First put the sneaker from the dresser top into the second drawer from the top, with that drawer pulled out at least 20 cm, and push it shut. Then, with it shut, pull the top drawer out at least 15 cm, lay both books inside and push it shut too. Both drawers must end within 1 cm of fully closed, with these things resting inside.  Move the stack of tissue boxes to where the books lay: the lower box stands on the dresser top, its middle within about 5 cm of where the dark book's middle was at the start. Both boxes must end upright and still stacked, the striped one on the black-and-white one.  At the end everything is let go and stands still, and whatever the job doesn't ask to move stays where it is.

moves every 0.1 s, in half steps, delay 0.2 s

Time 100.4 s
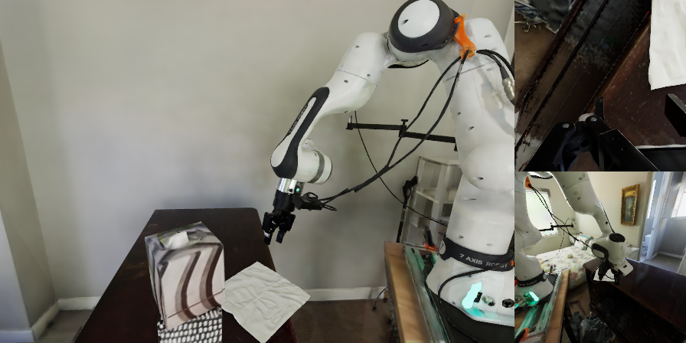C516 R512613432477596482433471432061e585460410

R526486437522480482500
R525484450518486487500
R522484445517484490500
R522484445517480490500
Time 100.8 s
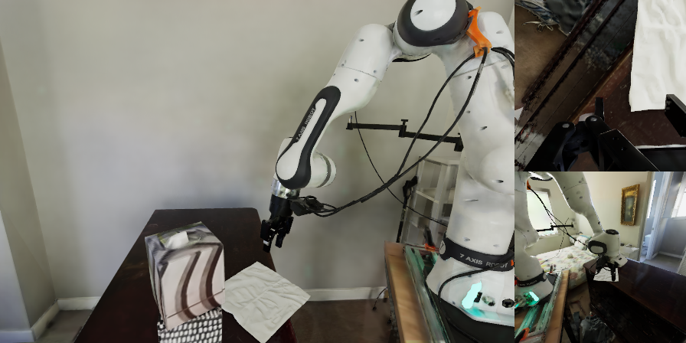C516 R511612422485598489437482425061e583458402

R521486443517478490500
R514486433518474494500
R511486430518472497500
R514488441513474498500
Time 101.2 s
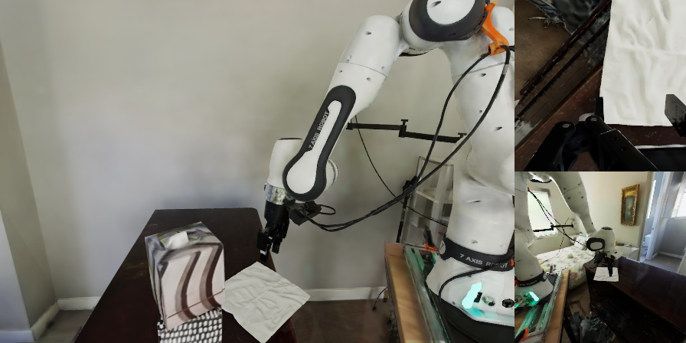C516 R508611410489599495445490417061e581456393

R512488442513472501500
R509490444512468503500
R511490457512472503500
R509494451509468506500
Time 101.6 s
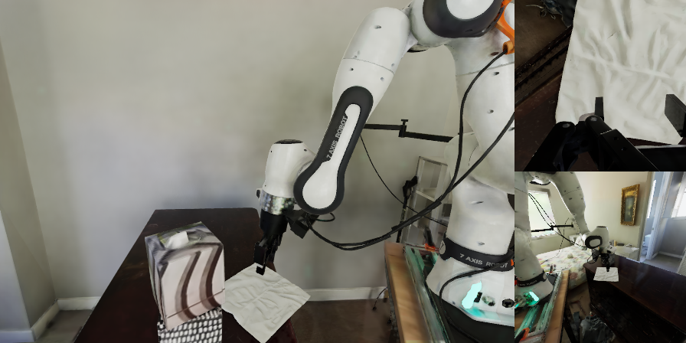C516 R504610397488599500457495410061e580456386

R504494448509462509500
R509498464507468507500
R507500458509464509500
R501504450507460510500
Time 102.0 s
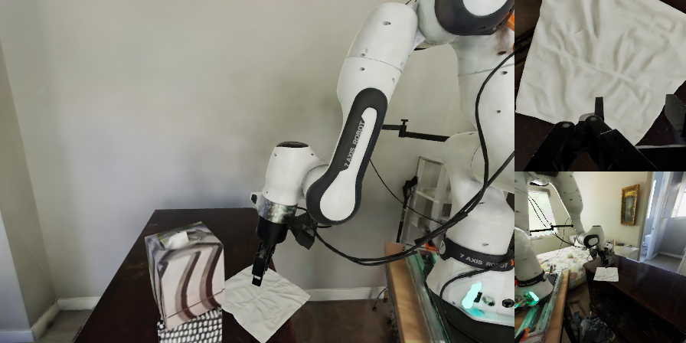C516 R500609385482598501472496404061e580456382

R505506462507464507500
R501510457507462507500
R497512455507460510500
R495512459507462510500
